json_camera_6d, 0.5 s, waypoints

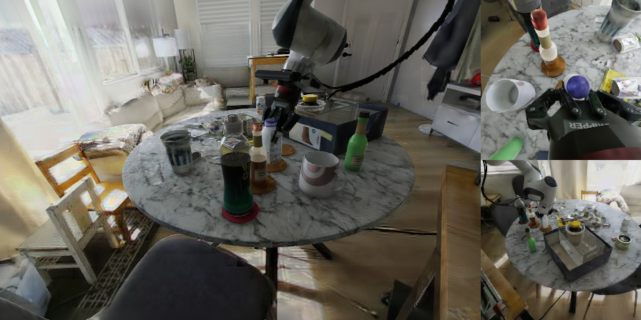R 91 -68 650, -37 92 13, -56 -33 76, 38. Camera 352, -5 -88 -47
{"arm": {"position": [0.091, -0.068, 0.650], "rotation": [-0.743, -0.206, -0.636, -0.557, -0.334, 0.760], "gripper": 0.038}}

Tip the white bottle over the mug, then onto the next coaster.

{"arm": {"position": [0.096, -0.063, 0.655], "rotation": [-0.732, -0.186, -0.655, -0.571, -0.358, 0.739], "gripper": 0.000}}
